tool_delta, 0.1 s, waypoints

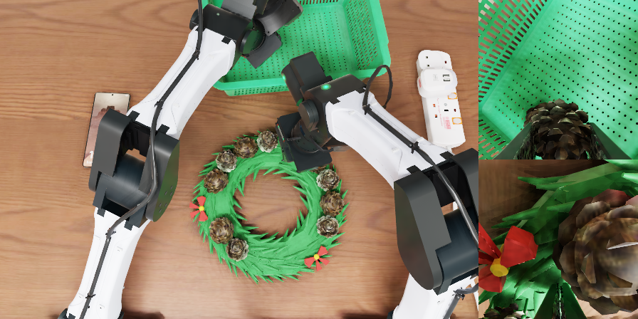R 103 856 290, -21 98 -3, 33 4 -94, 0. L 52 790 511, 30 82 49, 64 21 -74, 31. Camera 899, 1 95 32, 100 -1 0

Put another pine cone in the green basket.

R512521518493505501500 L493495543503498495469
